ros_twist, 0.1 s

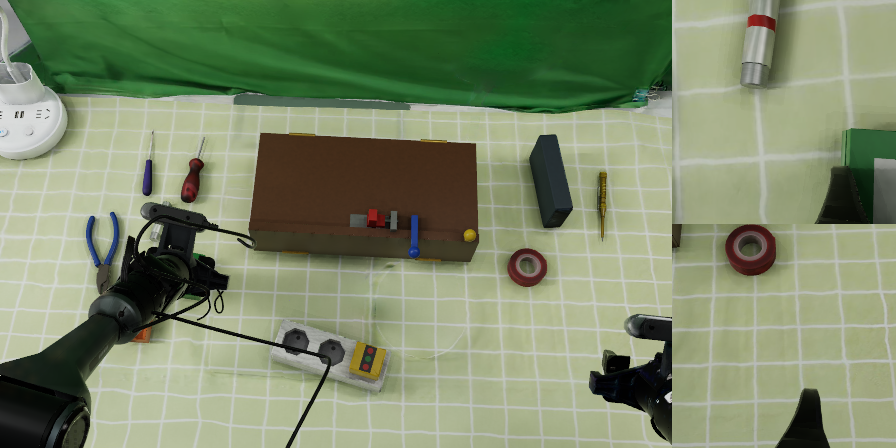R 248 -329 178, 58 0 -82, 1 -100 0, 55. L 381 255 37, 44 5 -90, -9 -99 -10, 42. Camera 11 9 1027, 42 3 -91, 7 -100 0

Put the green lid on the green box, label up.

right_twist: {linear: {x: 0.000, y: 0.000, z: 0.000}, angular: {x: 0.00, y: 0.00, z: 0.00}}
right_gripper: {position: 0.056}
left_twist: {linear: {x: 0.000, y: 0.002, z: 0.006}, angular: {x: 0.00, y: 0.00, z: 0.00}}
left_gripper: {position: 0.035}
